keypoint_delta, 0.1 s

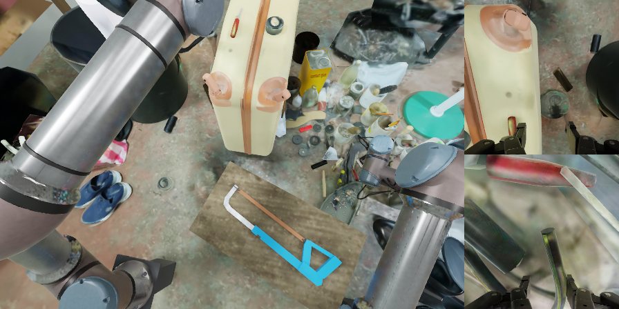R 622 1107 330, 41 91 4, -34 11 93, 44. L -122 440 556, 8 94 33, -97 0 24, 50. Camera 1129, -8 94 33, 100 8 0

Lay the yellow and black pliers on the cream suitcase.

R501501500498500504501499496 L421471467495500500503500498
